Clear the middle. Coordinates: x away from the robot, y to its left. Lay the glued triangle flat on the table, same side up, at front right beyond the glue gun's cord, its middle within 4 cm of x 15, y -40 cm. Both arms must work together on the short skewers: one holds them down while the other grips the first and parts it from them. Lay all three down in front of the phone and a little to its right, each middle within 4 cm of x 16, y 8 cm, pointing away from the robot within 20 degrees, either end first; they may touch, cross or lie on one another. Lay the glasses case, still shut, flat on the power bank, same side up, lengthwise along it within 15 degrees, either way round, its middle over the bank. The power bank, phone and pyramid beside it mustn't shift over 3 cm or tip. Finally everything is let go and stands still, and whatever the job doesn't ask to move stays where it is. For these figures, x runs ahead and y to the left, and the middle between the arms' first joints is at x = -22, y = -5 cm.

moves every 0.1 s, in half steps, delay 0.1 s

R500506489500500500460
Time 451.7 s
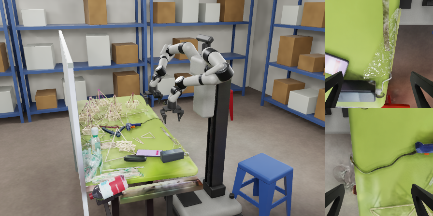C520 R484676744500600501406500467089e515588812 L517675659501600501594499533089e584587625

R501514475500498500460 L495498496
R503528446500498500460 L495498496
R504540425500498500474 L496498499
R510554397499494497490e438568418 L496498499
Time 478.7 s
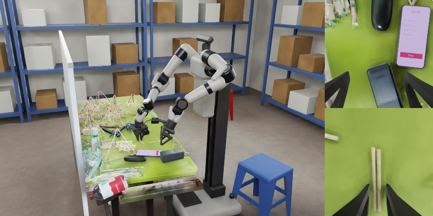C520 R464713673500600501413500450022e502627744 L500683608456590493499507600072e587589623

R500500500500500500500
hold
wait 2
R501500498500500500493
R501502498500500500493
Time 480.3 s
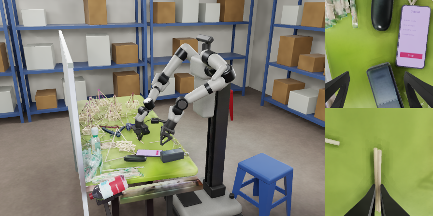C520 R465712671499600500414499450007e502626744 L500683608456590493499507600072e587589623

R492450504
R495462502
R501484504
R501492504
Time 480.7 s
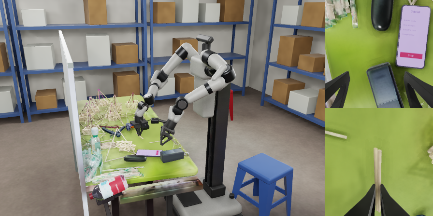C520 R464704671498600499414498450007e500623746 L500683608456590493499507600072e587589623

R501496504
R501496503
R501496503
R501496503
R499496502
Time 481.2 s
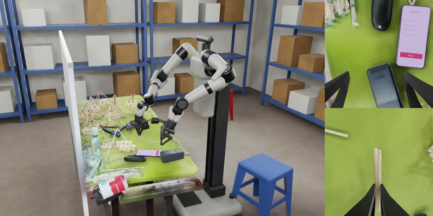C520 R464703671499600500414499450007e500623746 L500683608456590493499507600072e587589623

hold
hold
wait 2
R505500498500494500500
R512500496500488500500
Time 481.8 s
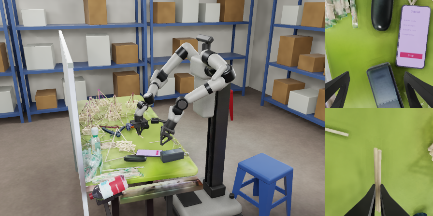C520 R464703672499600500414499450007e500622746 L500683608456590493499507600072e587589623

R525498490501474498500
R533498486499464497500
R545496480498450499500
R554498479500440500500
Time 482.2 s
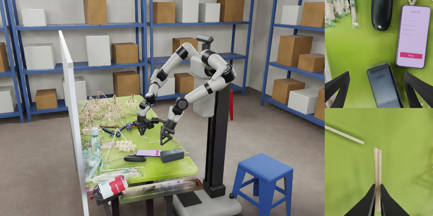C520 R470703669500600500426500433007e499621748 L500683608456590493499507600072e587589623

R561496478500432500500
R560492475499430502500
R560496475499428502500
R563498474500428500500
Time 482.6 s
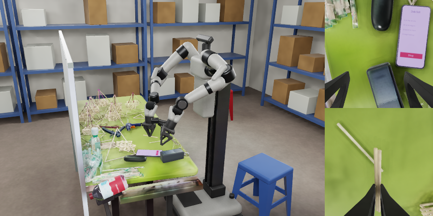C520 R483702665501600500465500406006e499619749 L500683608456590493499507600072e587589623

R556510475500432500500
R550522473497436501500
R531534484497450501500
R517538489498460499500
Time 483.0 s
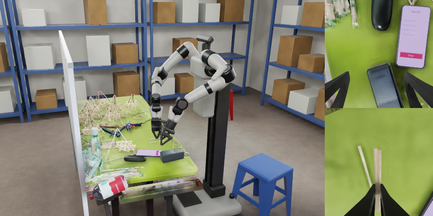C520 R494705662501600501512501401006e499618745 L500683608456590493499507600072e587589623

R507532492498478499500
R509524493499492497500
R509514493
R506510494
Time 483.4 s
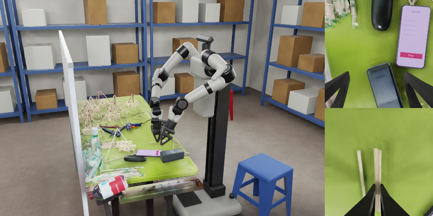C520 R494710662500600501525501403006e501619741 L500683608456590493499507600072e587589623

R506506496498500499514
R505504498498500499513
R503502497498500499508
R503502497
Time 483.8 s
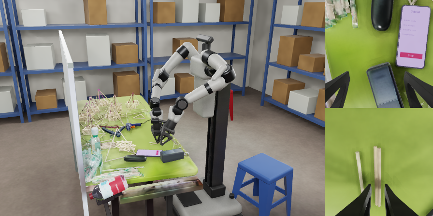C520 R494711661500600501525501403018e501619741 L500683608456590493499507600072e587589623

R504502495
R503504497
hold
hold
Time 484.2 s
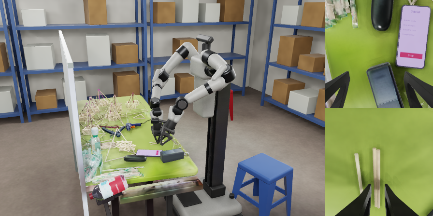C520 R495711661501600501525500403018e501620741 L500683608456590493499507600072e586589623

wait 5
R500490500 L494502500
R500482500 L489506502
R496462505 L475512506501502503500
R491444507 L466516507502502505500
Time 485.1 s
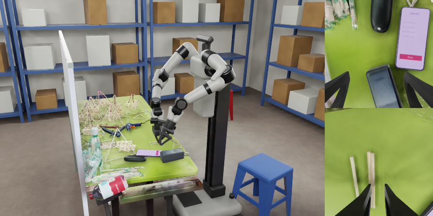C520 R497709660502600499526498403018e501619742 L498683608455589493499507600072e585590623

R474436535501502503540 L451524512502502505500
R465434555501502503540 L441532517504504506500
R454450568503502503540 L430536522506506506500
R455464567505504504522 L431540520506504506500
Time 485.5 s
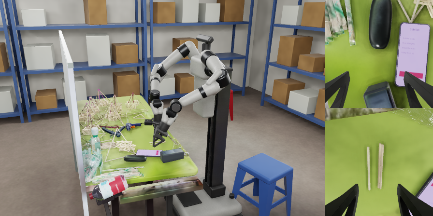C520 R495697665502600498527497404057e497612749 L487687609452587495499506600072e579597623

R472476549504502501510 L434544517504504506500
R482484532 L434548517506506506500
R489492517 L441546510506504506500
R497494508 L447544506504504506500
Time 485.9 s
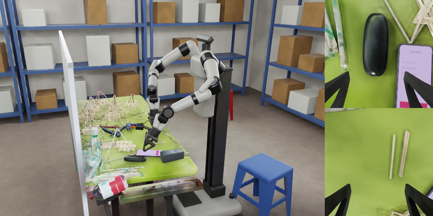C520 R489694674501600499525499403072e495607756 L474694610447585498501503600072e569607625

R499494502 L460540505505504504500
R499494502 L468534506505502504500
R499496502 L480524503
R499496502 L486518503
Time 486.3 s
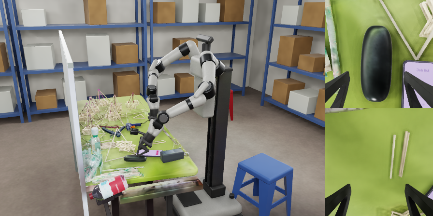C520 R489693674501600499525499403072e495607757 L466701609445583500502502600072e562613629

L494510504
L499506504
L499504504
L501504504
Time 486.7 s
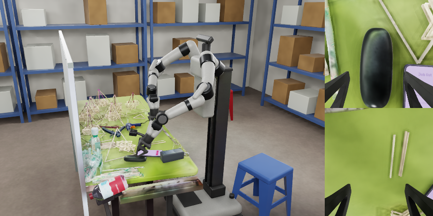C520 R489693674501600499526499403072e495606757 L465702609445583500503501600072e561615629

L501504504
L501504503
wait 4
L498504499500502500500
L496508501
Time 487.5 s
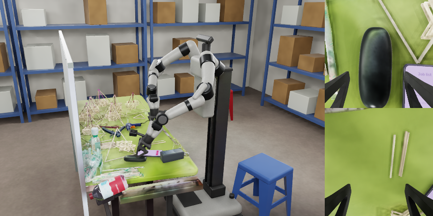C520 R489693674501600499526499403072e495606757 L465703609445583501503501600072e561615630

L496510499500502500500
L497508501
L496508499
L496508499500502500500
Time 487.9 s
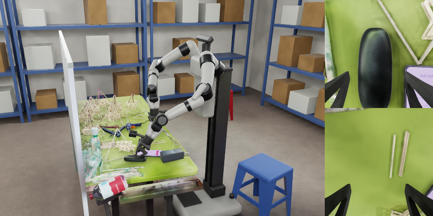C520 R489693674501600499526499403072e495606757 L464704609445583502505501600072e560616630

L496512501
L498512499
L497512501
L498510499500502500500
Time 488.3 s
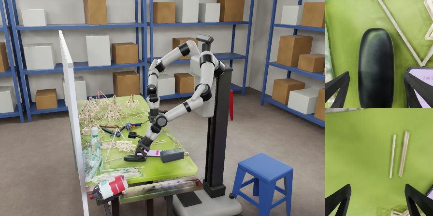C520 R489693674501600499526499403072e495606757 L464706609445583502506501600072e558617631

L498510499
L498510499
L500512500
L499512502
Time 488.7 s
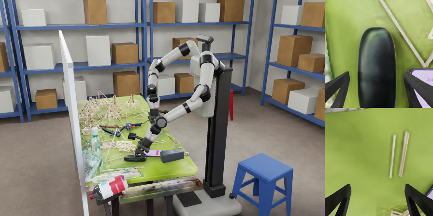C520 R489693674501600499526499403072e495606757 L463708609444583503507501600072e557619632

L502512501
L502512501
L500510500
L500512500
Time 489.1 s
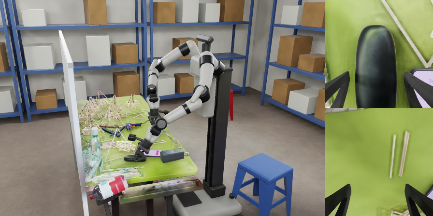C520 R489693674501600499526499403072e495606757 L463710609444583503507501600072e557620633

L500510500
L500512500
L500512500
L502508501
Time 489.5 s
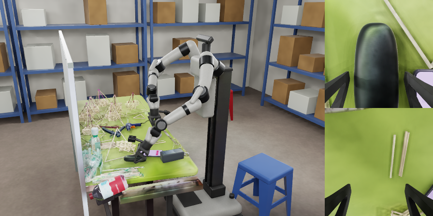C520 R489693674501600499526499403072e495606757 L463712609444583503507501600072e556621634

L501508503
L500500500
hold
hold
